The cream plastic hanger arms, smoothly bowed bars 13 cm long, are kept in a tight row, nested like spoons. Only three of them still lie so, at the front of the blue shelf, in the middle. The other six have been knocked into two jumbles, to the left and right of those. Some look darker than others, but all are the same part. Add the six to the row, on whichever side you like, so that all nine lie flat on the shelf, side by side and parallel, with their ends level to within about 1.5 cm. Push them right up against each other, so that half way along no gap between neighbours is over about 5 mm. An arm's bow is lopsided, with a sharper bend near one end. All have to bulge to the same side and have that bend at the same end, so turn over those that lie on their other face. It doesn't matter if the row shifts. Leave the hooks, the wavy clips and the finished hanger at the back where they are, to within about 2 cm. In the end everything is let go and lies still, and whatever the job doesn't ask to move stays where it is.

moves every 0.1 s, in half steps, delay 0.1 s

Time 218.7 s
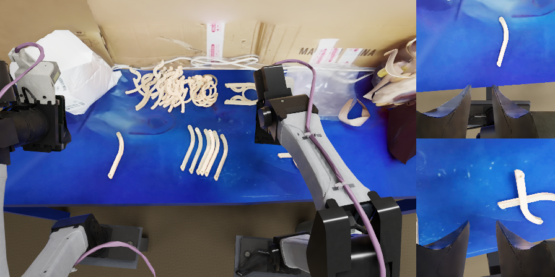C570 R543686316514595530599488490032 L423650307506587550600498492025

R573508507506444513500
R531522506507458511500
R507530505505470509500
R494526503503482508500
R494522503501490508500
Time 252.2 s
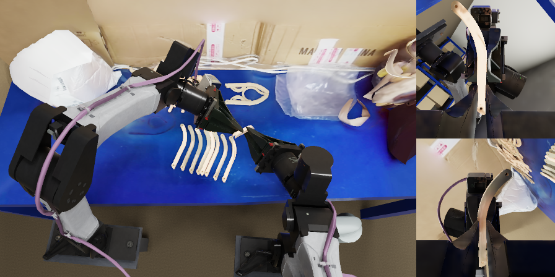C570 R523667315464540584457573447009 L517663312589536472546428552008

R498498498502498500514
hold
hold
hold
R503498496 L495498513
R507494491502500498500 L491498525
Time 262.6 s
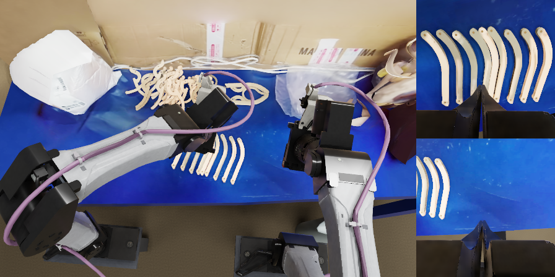C570 R543675303492587549598516488000 L491688317518591537596492473000

R413630498478552531500 L410538519475520457500
R453606494482542518500 L459544493484522468500
R482586488485530510500 L489544477487520477500
R501562488490522503500 L507540473490516485500
R505548489492512501500 L505542471489512491500
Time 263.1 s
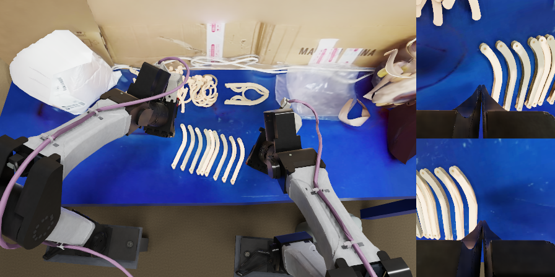C570 R528695306488589544590528467000 L475696325535590527592473471000

R506534487494508499500 L499530474489506493500
R506524485494506499500 L499518476491504493500
R508520485496506498500 L498512480491502493500
R506518485496506498500 L498510480491502495500
R506518485496506498500 L498510480491502495500
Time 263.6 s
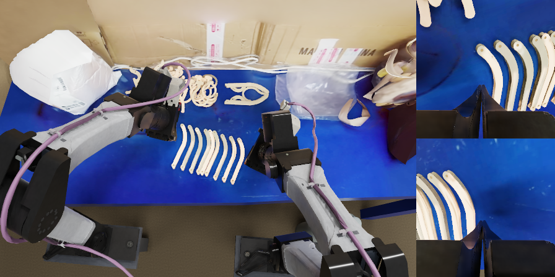C570 R528698307488589543589529465000 L476699324537590525590471469000

R506518485496506498500 L496510482491500495500
R506518485496504498500 L496510482491500495500
R506518485496504498500 L498510482491500495500
R506518485496504498500 L498510480491500495500
R506518485496504498500 L496510480491500495500
R506518485496504498500 L496510482491500495500
R506518485496504498500 L496510480491500495500
R506514487 L498510482491500495500
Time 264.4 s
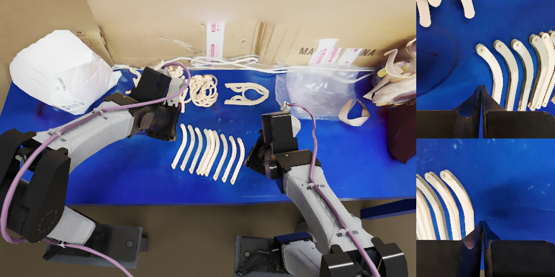C570 R528698306489590543589528464000 L476699324537590525590471468000

R505508493 L496510482491500495500
R504504498 L496510482491500495500
L496510482491500495500
L498510480491502495500
L496510480491500495500
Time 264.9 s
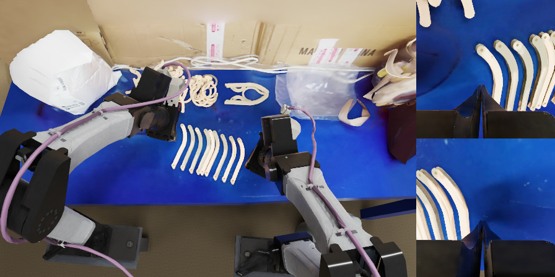C570 R528700305490590542589527463000 L476700324537590524590471469000

L496508484494500497500
L496508486496500497500
L497506488496500497500
L497506488496500497500
L499504490
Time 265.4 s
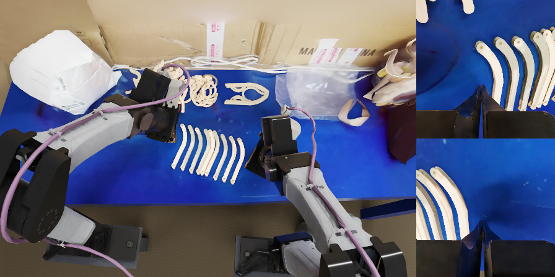C570 R528700304490590541589527462000 L476700323538590523590470469000

L499504490
L499504490
R495502505 L501508490496500497500
R491506507 L505512491496500497500
R485506510 L511512491
R479506507 L517510488
R469502510 L524506485
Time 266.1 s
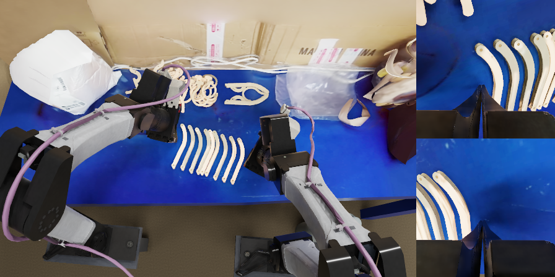C570 R528701305490590542588527462000 L476701323538589523590470469000

R464496518 L532504484
R460496521 L538502485
R460496521 L539500491
R458496521 L540498495
R458496523 L540496501
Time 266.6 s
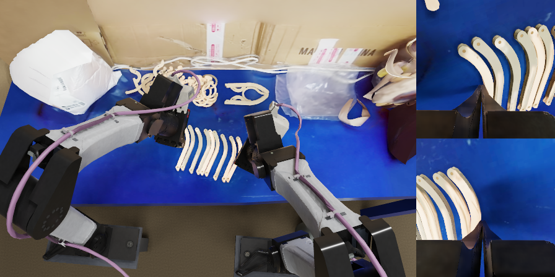C570 R521701308490590542589527463000 L482702320539590520589468468000

R462496523 L537496504
R468498520 L533496504
R476498515 L525496505
R479498513 L521496506
R485498508 L515496506
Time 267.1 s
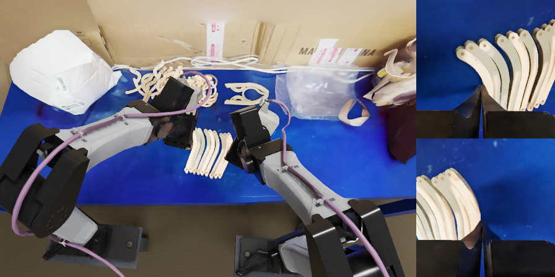C570 R516701310490590542588527462000 L487702319539590520589468468000

R487498508 L513496506
R489498507 L511496509
R489498505 L511496507
R489498505 L511496507
R491498505 L511496507
R491498505 L511496507
R491498505 L511494507
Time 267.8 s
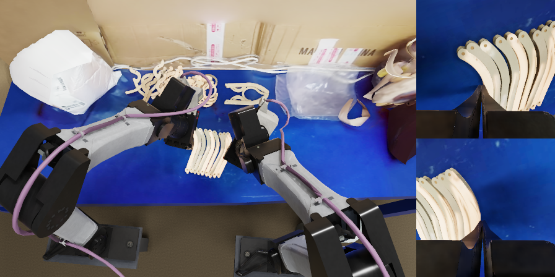C570 R516701311491590542588527461000 L488702319539590521590468469000

R491498505 L509496507
R491498505 L505496505
R491498505 L505496505
R494498503 L505496505
R496498502 L505496505
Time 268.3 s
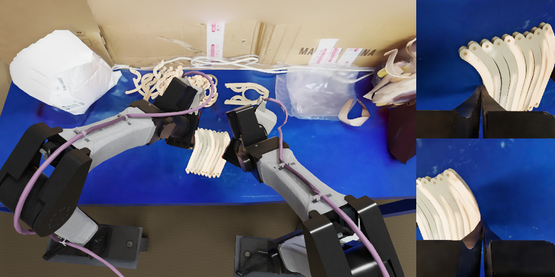C570 R515701311490590542588527462000 L488702319539590521590468469000

R496498502 L505496505
R496498502 L505496505
R496498500 L502496504
R496498500 L502496502
L502496502
L502496502
L502496502
L502496502
L502496502
L504496502
L504496502
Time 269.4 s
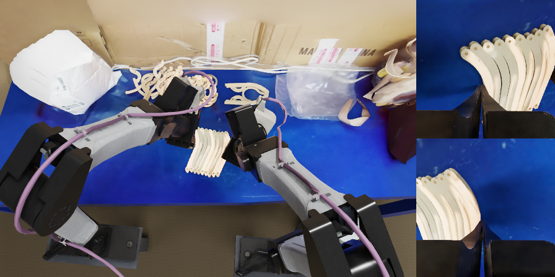C570 R515701311491590542589527462000 L488702319538590522590469470000

L502496502
L502496502
hold
R516500486498500500500 L483498496498500498500
R533502472496500500500 L462498488496500500500
R548490462 L448484488
R557478459 L436470486
R559454457 L434446484
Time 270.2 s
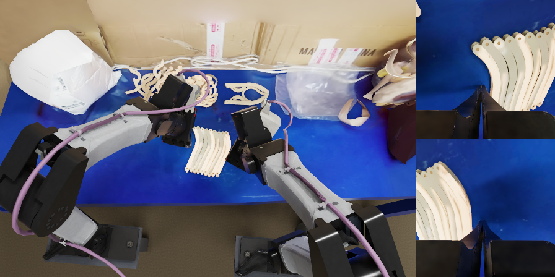C570 R518700308491591540588526460000 L485701320537590521591469472000

R559438455 L433430480500506496500
R555418459504494500540 L440412483502506496540
R549400474508494501540 L449396492505508493540
R539396489514492502527 L464392504509508493527
R534404494514492500500 L471398510513508490500
